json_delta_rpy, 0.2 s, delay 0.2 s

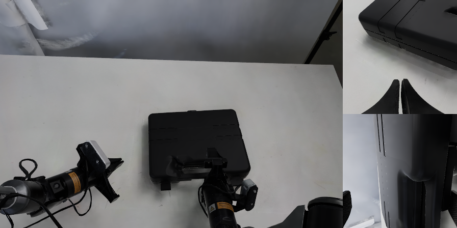R 291 -70 76, 92 4 -39, -39 -1 -92, 99. L 298 175 76, 58 -58 -57, -77 -61 -17, 0. Camera 7 30 747, 56 1 -83, 1 -100 0

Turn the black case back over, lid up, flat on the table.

{"right": {"position": {"x": -0.2, "y": 0.2, "z": -1.1}, "rotation": {"roll": -0.2, "pitch": 0.0, "yaw": 0.0}, "grip": 1.00}, "left": {"position": {"x": -6.6, "y": -3.9, "z": -3.7}, "rotation": {"roll": -0.6, "pitch": 1.6, "yaw": -1.2}}}
